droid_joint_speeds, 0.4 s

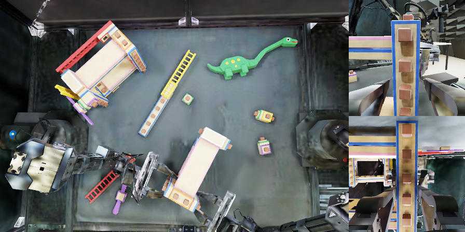R joints 46 30 20 85 -73 -41, -186 -13 107, 47 86 -19, -88 48 -1, 31. L joints -18 28 56 3 -91 0, -151 53 110, -37 -92 12, -93 37 -1, 47. Camera -6 5 862, 10 6 -99, 0 -100 -6

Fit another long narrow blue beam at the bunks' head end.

[0.00, -0.01, 0.00, 0.00, 0.00, -0.01, 1.00, 0.02, -0.17, 0.35, 0.02, -0.19, 0.02, 0.09]
